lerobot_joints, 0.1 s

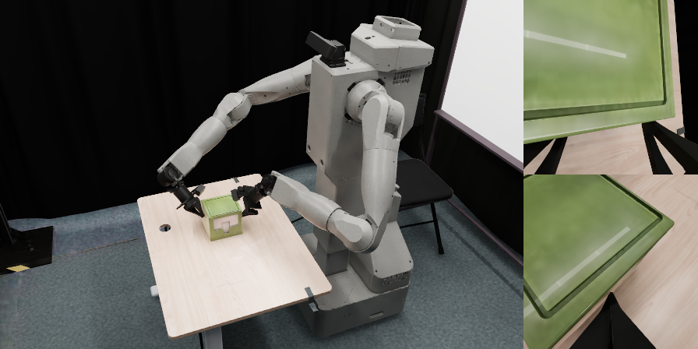R joints -66 -23 91 50 -29 28 85, 618 -41 82, -51 49 -71, 68 73 1, 0. L joints 27 39 -68 -115 101 8 -52, 456 -36 85, 52 -42 -74, -4 -88 47, 79. Camera 885 1440 1298, -28 -78 -56, -94 34 0
{"right_j1.pos": -66.2, "right_j2.pos": -23.1, "right_j3.pos": 90.6, "right_j4.pos": 49.9, "right_j5.pos": -29.0, "right_j6.pos": 28.0, "right_j7.pos": 85.2, "right_grip.pos": 0, "left_j1.pos": 27.3, "left_j2.pos": 38.9, "left_j3.pos": -67.6, "left_j4.pos": -115.4, "left_j5.pos": 100.8, "left_j6.pos": 8.4, "left_j7.pos": -52.5, "left_grip.pos": 88}

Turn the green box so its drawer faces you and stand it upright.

{"right_j1.pos": -65.9, "right_j2.pos": -23.4, "right_j3.pos": 90.8, "right_j4.pos": 51.3, "right_j5.pos": -29.6, "right_j6.pos": 27.8, "right_j7.pos": 86.8, "right_grip.pos": 0, "left_j1.pos": 28.4, "left_j2.pos": 39.1, "left_j3.pos": -66.8, "left_j4.pos": -115.0, "left_j5.pos": 99.8, "left_j6.pos": 7.9, "left_j7.pos": -52.8, "left_grip.pos": 89}
